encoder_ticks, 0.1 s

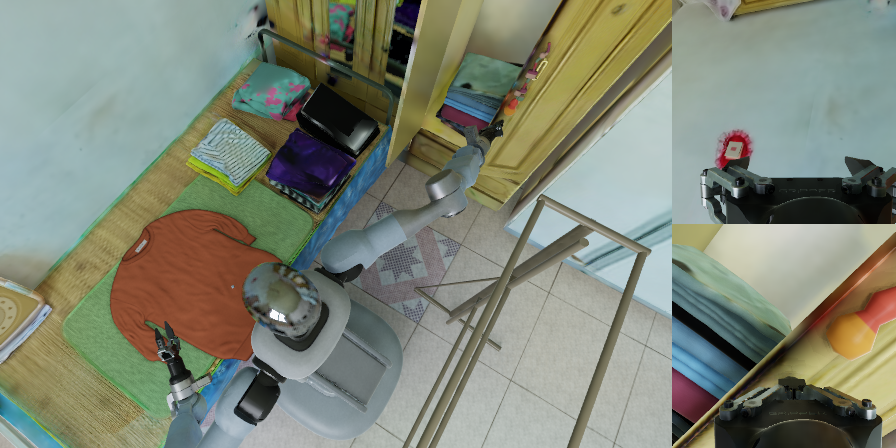R joints 6 -31 -98 56 101 9 22, -194 -1088 335, -14 -96 -23, -72 -6 69, 0. L joints 46 -11 39 -106 33 4 -70, 414 232 305, 75 -54 38, 31 -22 -93, 102. Camera -170 87 1613, 21 -32 -92, -84 -54 0
2119,1693,934,2685,3194,2153,2299,0,2577,1921,2491,837,2426,2092,1251,102

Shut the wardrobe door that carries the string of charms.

2164,1736,901,2595,3206,2143,2258,0,2577,1921,2491,837,2426,2092,1251,103
